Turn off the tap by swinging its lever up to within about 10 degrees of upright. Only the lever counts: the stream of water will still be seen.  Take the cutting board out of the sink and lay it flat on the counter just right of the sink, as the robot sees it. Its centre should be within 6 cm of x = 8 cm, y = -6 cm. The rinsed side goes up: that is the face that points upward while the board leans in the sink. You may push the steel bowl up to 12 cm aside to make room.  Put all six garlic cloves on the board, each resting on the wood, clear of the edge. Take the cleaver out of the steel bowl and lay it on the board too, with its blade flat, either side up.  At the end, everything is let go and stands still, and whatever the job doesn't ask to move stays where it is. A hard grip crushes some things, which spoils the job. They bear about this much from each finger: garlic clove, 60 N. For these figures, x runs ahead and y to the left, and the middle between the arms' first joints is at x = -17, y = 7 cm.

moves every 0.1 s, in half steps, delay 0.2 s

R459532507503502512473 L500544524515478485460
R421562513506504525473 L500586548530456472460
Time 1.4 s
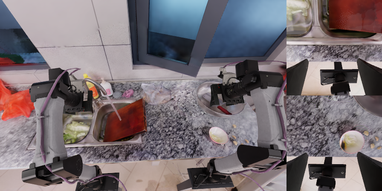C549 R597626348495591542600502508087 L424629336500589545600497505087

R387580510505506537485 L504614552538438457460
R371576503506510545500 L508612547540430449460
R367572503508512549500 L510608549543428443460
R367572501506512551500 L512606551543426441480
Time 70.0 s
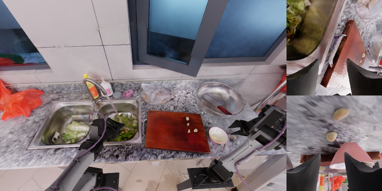C549 R648690339469595506483500401042 L466676339534554577548420535049

R470548497
R476538496
R478530494
R486520495
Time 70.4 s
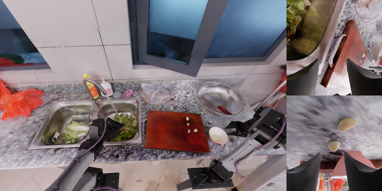C549 R645697340469595506484501401042 L466676339534554577548420535049

R490514495
R494510496
R495510494
R495510494
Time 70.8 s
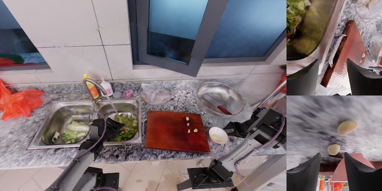C549 R644699340469595506483501401042 L466676339534554577548420535049

R495510494
R494510496
R496506498
hold
hold
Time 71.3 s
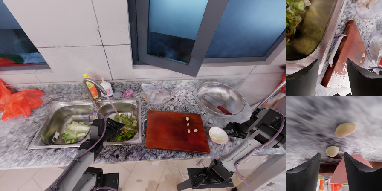C549 R643700339468595505483499401042 L466676339534554577548420535049

hold
R500500500500500500460
R500500500500500500460
R500500500500500500479
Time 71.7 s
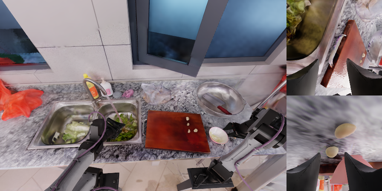C549 R643700339468595505483499401022 L466676339534554577548420535049

R500500500500500500484
R500500500500500500484
R500500500500500500484
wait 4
R520464496
R541426491
R562394497504500494490
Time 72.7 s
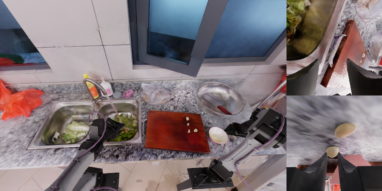C549 R642699339466594504483498401018 L466676339534554577548420535049

R578382503509498487490
R519392510506498482490
R462406519504498476490
R403426526500500474490
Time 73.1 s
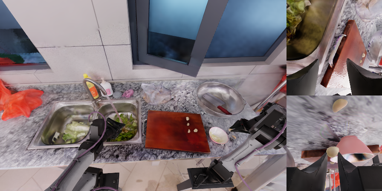C549 R648683339466594505481498402018 L466676339534554577548420535049

R371436531501502470490
R363466531499508470490
R365492529494514471490
R367512525492518471490
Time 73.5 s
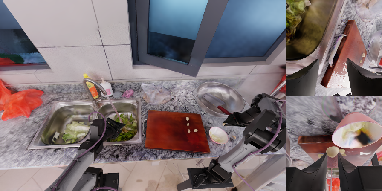C549 R627675345477597504488501401018 L466676339534554577548420535049

R371520527494520471490
R381528526497522470490
R389534529499522470490
R434546519502522476490
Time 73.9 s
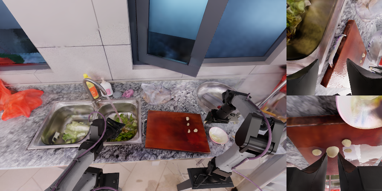C549 R601680350488599499489497401018 L466676339534554577548420535049

R477558512502522482490
R508552501499518488490
R516540497497512490490
R512518497499506492490
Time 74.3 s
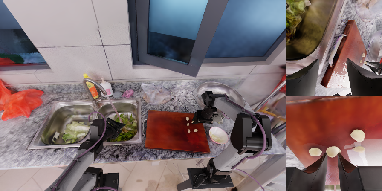C549 R591689353495600500481499402018 L466676339534554577548420535049

R512506499501502492490
R510500501501500492490
R510500501501500492490
R512500501501500492490
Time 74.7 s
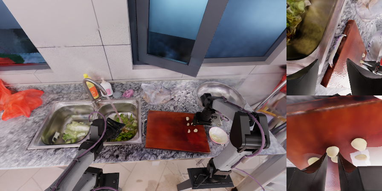C549 R591691352496600499479499402018 L466676339534554577548420535049

R512500501501500492490
R510500501501500492490
R510500501501500492490
R510500501501500492518
R510500501501500494518
R510500501501500494515
R508498501
R504498500
hold
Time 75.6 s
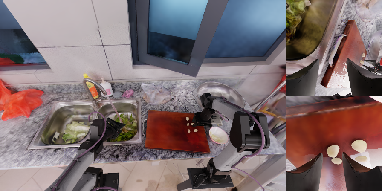C549 R592692352499600499479499402035 L466676339534554577548420535049

hold
R502460500
R504420500
R536396505504512498500
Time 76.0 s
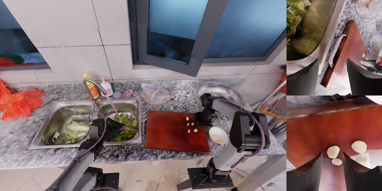C549 R592692351499600498479497402035 L466676339534554577548420535049

R569388514512522495500
R608408503511534491500
R631428495509540487500
R642448486505542484500
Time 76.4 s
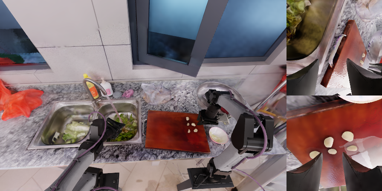C549 R601679349500600494469494405035 L466676339534554577548420535049

R644454478503542484500
R645466474501542484500
R643478470497540484500
R640502462493540485500
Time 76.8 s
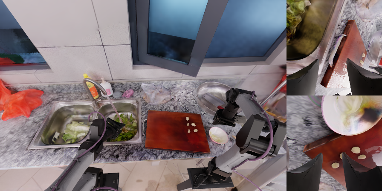C549 R624673344505600493444497417035 L466676339534554577548420535049

R638518458493540485500
R632532457493538485500
R628540461495536486500
R587554473497524490500
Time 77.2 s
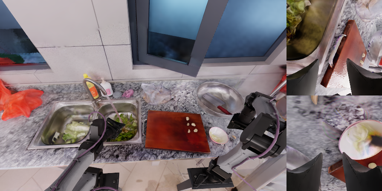C549 R646677335508599486425497434035 L466676339534554577548420535049

R549564486499514494500
R515546489496506498500
R501528490496504504500
R503508492
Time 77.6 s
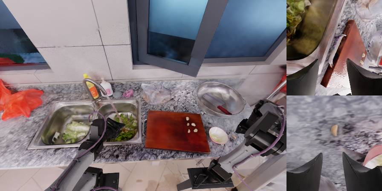C549 R657686332511598485419500442035 L466676339534554577548420535049

R504502494
R504502496
R502504496
R502502496
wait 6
R504526494
R509548487
R505556484
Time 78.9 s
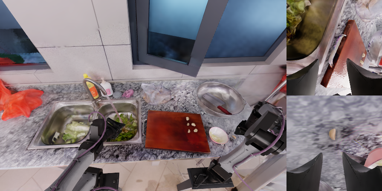C549 R658688332511598485418500443035 L466676339534554577548420535049

R499552488
R496536496
R496526498498494500500
R498512498
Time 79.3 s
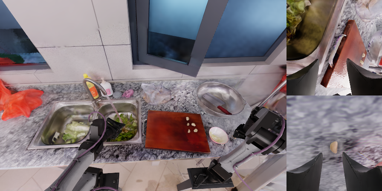C549 R659697330510598484417500445035 L466676339534554577548420535049

R498506498
hold
hold
hold
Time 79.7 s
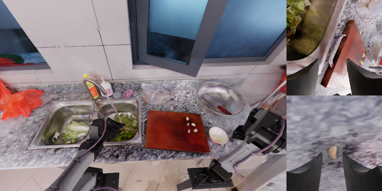C549 R659699330511598484417500445035 L466676339534554577548420535049

hold
R498498502500496500466
R498498502500496500466
R500498500500498500485
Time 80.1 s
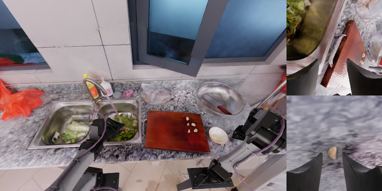C549 R659699330511598484417500444017 L466676339534554577548420535049

R500498500500500500489
R500498500500500500489
R500498502500500500489
hold
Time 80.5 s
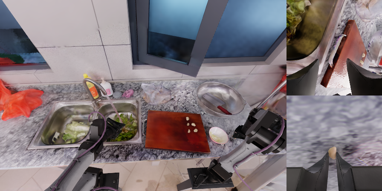C549 R659699330511598484418500443012 L466676339534554577548420535049

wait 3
R502458502
R502416502
R487388531504488496490
R475374560513476489490
R436392589515456489490
R407414603513444491490
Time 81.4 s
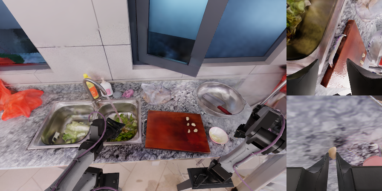C549 R655688330507598479421493440012 L466676339534554577548420535049

R385440599510438495490
R378452590510438495490
R371464577510438497490
R365472573510438497490
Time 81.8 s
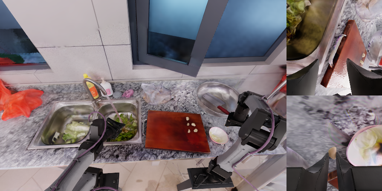C549 R636681346514598485445495417012 L466676339534554577548420535049

R360482564510438497490
R358490560512438499490
R363502557510440499490
R365514551506442501490
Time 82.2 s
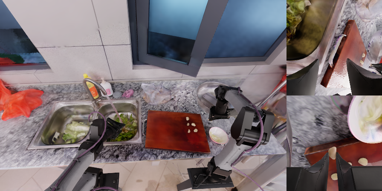C549 R612680357519598492478497403012 L466676339534554577548420535049

R407540534504460500490
R448558526502476500490
R481550506500490500490
R491544491494496499490
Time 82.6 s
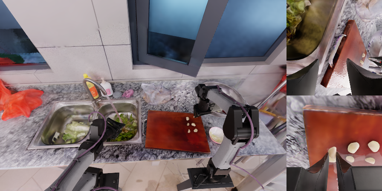C549 R594685365520598502503502400012 L466676339534554577548420535049

R491524491
R492512497
R492508497
R492508499
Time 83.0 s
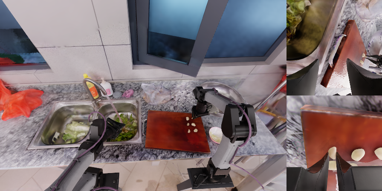C549 R594690364520598500503500400012 L466676339534554577548420535049

R492508497
R492508497
R492506497
R496504498
hold
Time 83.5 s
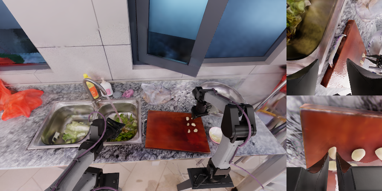C549 R594690364520598500504499400012 L466676339534554577548420535049

hold
hold
hold
R500498502502500500520
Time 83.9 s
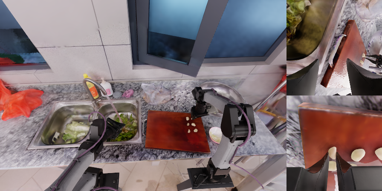C549 R593691364520598500505499400012 L466676339534554577548420535049

R500498502502500500520
R500498500500500500516
hold
hold
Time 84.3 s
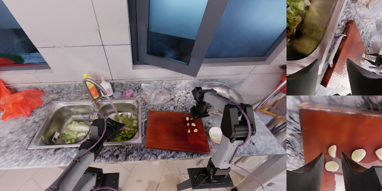C549 R593691364520598500505499400031 L466676339534554577548420535049

hold
R504460500502494500528
R510422501502490500528
R543404510510460499516
R576396525520434500500
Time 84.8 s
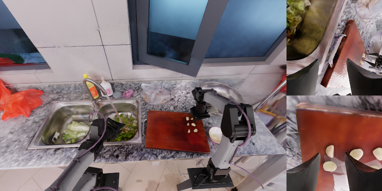C549 R593689361520598495507494400059 L466676339534554577548420535049

R603402513520412498500
R609412511518400496500
R604418505514390495500
R598422498512386495500
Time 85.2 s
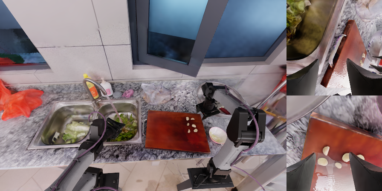C549 R607677364520598510538502408059 L466676339534554577548420535049

R598420502514384495500
R598416508518382496500
R597414514522380496500
R595416514522380496500
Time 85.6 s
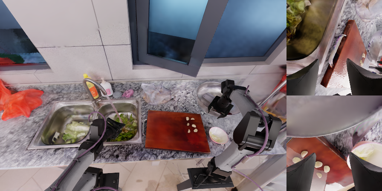C549 R623670362513597520578502438059 L466676339534554577548420535049

R594434524520380496500
R595454536518380498500
R592478552520380498500
R593488566524382498500
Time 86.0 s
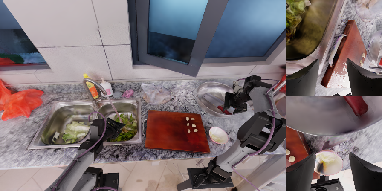C549 R639659361500596527599503486059 L466676339534554577548420535049

R556524577524410498500
R521558584524438498500
R490580575518464500500
R464594567512480505500
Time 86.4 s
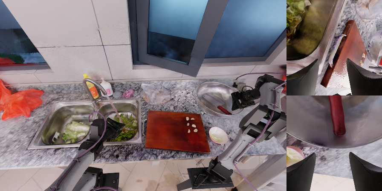C549 R651664369489595530595501531059 L466676339534554577548420535049

R460590549503488510500
R465578533499494514500
R478544520501498512500
R483520513503500510500
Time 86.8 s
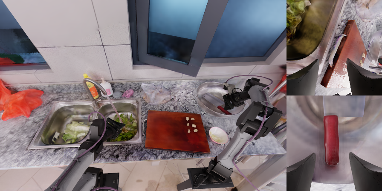C549 R648678378488594532592498540059 L466676339534554577548420535049

R485506509505502510500
R485504509505502510500
R485502507503502510500
R485500509505502510500
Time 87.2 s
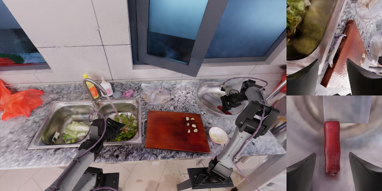C549 R648681379488594532591498540059 L466676339534554577548420535049

R487500507503500508500
R492500505
R496502502
hold
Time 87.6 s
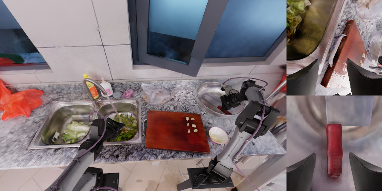C549 R646680380485593533592501540059 L466676339534554577548420535049

hold
hold
hold
hold
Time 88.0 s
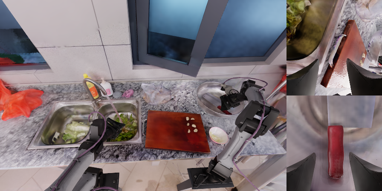C549 R646681380483593533592502540059 L466676339534554577548420535049

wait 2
R503514508
R505532516500502498500
R502542520
R496546518
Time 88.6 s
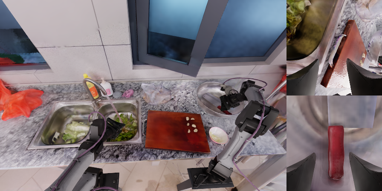C549 R646683381484593534592502540059 L466676339534554577548420535049

R493546511
R491546509
R494540505
R494534503
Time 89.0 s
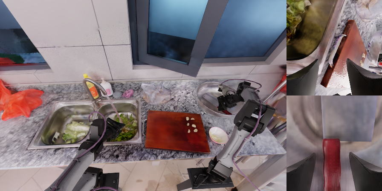C549 R646688384484592535592501540059 L466676339534554577548420535049

R498522500
R500514496
R502510494
R502510496
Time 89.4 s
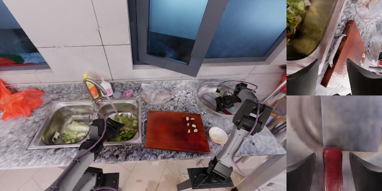C549 R645692386483592534592502540059 L466676339534554577548420535049

R502510496
R502510496
R502508496
R500506496
hold
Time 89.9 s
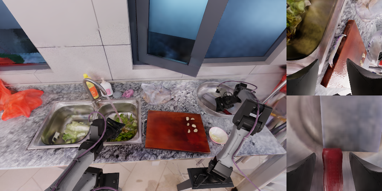C549 R645693385484593534592502539059 L466676339534554577548420535049

hold
hold
hold
hold
